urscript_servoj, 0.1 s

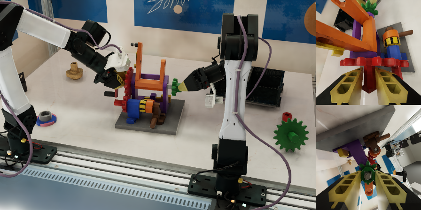R joints 8 120 87 -73 -62 97, 318 -107 119, -26 86 -44, -92 -8 39, 27. L joints -24 83 47 -14 28 61, 300 86 121, 34 -65 -68, -92 -7 -39, 22. Camera -816 -344 756, 82 23 -52, 27 -96 0
servoj([0.1326, 2.0938, 1.5130, -1.2809, -1.0890, 1.6955]) # right
rq_move(180) # right
servoj([-0.4223, 1.4470, 0.8251, -0.2424, 0.4824, 1.0670]) # left
rq_move(195) # left

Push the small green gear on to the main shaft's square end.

servoj([0.1525, 2.0845, 1.5023, -1.2465, -1.0988, 1.7406]) # right
rq_move(255) # right
rq_move(255) # left
